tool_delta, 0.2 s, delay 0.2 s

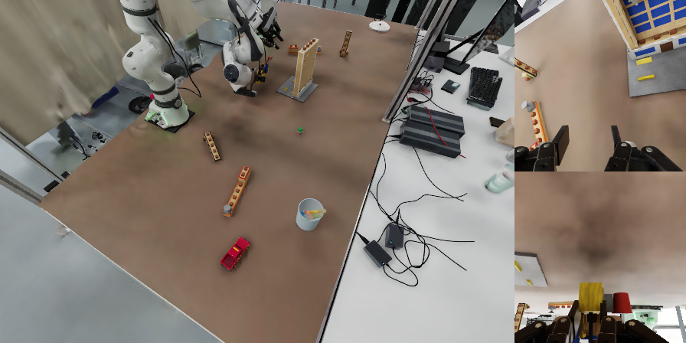R -7 754 1167, 30 57 76, -93 2 36, 26. L 118 676 1385, 70 72 1, -47 47 -74, 50. Camera 850, -1 82 58, 100 1 0

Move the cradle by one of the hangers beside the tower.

R486449527509501508474 L507443550516491472499
